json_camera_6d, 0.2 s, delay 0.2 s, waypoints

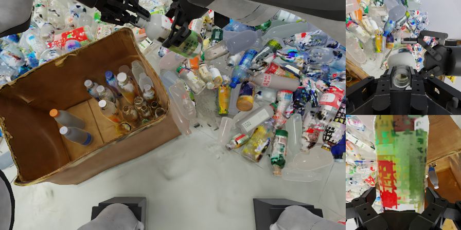R -17 -235 549, -55 22 81, -4 96 -29, 85. L -85 -250 507, 79 26 55, 61 -21 -77, 26. Camera 938, -1 -29 -96
{"right": {"position": [-0.017, -0.235, 0.549], "rotation": [0.837, 0.191, 0.513, -0.042, 0.956, -0.289], "gripper": 0.085}, "left": {"position": [-0.085, -0.250, 0.507], "rotation": [0.081, -0.944, 0.321, 0.606, -0.209, -0.768], "gripper": 0.026}}

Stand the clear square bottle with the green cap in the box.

{"right": {"position": [-0.016, -0.235, 0.548], "rotation": [0.836, 0.190, 0.514, -0.040, 0.957, -0.288], "gripper": 0.085}, "left": {"position": [-0.085, -0.253, 0.505], "rotation": [0.083, -0.944, 0.321, 0.596, -0.211, -0.775], "gripper": 0.000}}
